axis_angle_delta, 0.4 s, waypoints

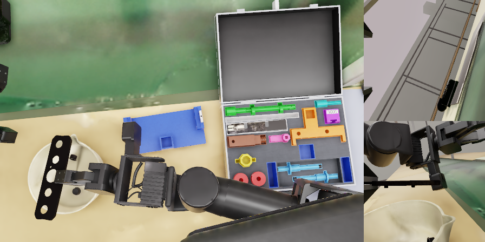R 238 304 161, 25 93 -26, -25 -19 -95, 3. L 507 402 206, 82 -57 9, 56 75 -35, 62. Camera 190 50 904, 15 -3 -99, -22 -98 0

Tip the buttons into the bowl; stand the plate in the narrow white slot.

right position: -0.2 0.2 -0.1; rotation: 0.23 0.94 -0.25 18.0; gripper: 0.0
left position: 0.0 0.0 0.0; rotation: 0.38 0.88 -0.27 0.1; gripper: 6.2
